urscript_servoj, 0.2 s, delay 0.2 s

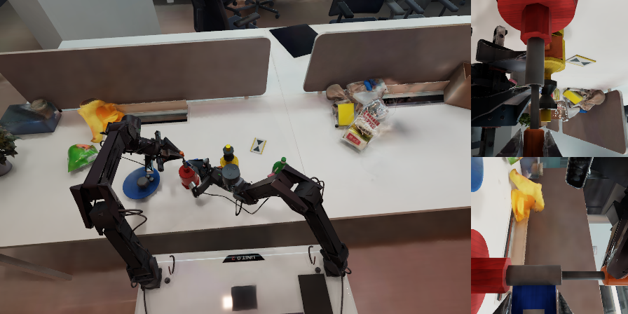R joints 52 125 66 60 -5 -92, 364 165 140, 55 83 -1, 1 1 100, 29. L joints 5 101 91 -70 49 -100, 366 199 202, 14 -75 -64, 98 19 -1, 14. Camera -153 14 913, 57 -2 -82, -6 -100 -2
servoj([0.9069, 2.1763, 1.1481, 1.0419, -0.0904, -1.6010]) # right
rq_move(170) # right
servoj([0.0800, 1.7626, 1.5837, -1.2297, 0.8583, -1.7439]) # left
rq_move(215) # left

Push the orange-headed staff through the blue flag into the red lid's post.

rq_move(255) # right
servoj([0.0801, 1.7607, 1.5367, -1.1823, 0.8564, -1.7321]) # left
rq_move(255) # left
